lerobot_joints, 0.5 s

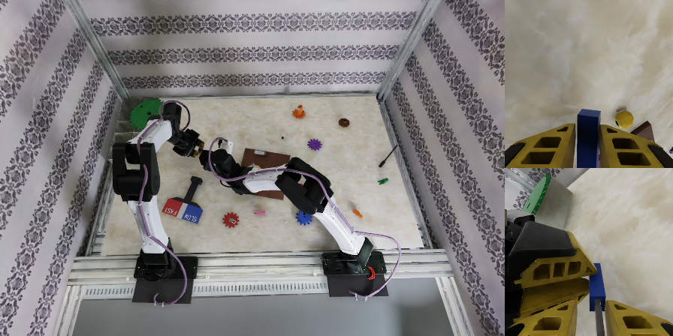R joints 56 136 87 27 16 56, 396 191 72, 73 58 -36, 19 -67 -71, 18. L joints 0 115 84 -44 23 -55, 427 223 62, 21 -39 -90, 71 -56 41, 14. Camera -177 22 957, 50 0 -87, -2 -100 -1
{"right_j1.pos": 56.2, "right_j2.pos": 136.1, "right_j3.pos": 86.9, "right_j4.pos": 27.3, "right_j5.pos": 16.3, "right_j6.pos": 55.5, "right_grip.pos": 19, "left_j1.pos": 0.3, "left_j2.pos": 115.4, "left_j3.pos": 84.0, "left_j4.pos": -44.1, "left_j5.pos": 23.0, "left_j6.pos": -54.8, "left_grip.pos": 15}

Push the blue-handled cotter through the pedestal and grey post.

{"right_j1.pos": 55.2, "right_j2.pos": 139.1, "right_j3.pos": 91.1, "right_j4.pos": 25.2, "right_j5.pos": 14.3, "right_j6.pos": 55.1, "right_grip.pos": 18, "left_j1.pos": 0.3, "left_j2.pos": 115.5, "left_j3.pos": 84.2, "left_j4.pos": -44.3, "left_j5.pos": 22.9, "left_j6.pos": -54.7, "left_grip.pos": 0}
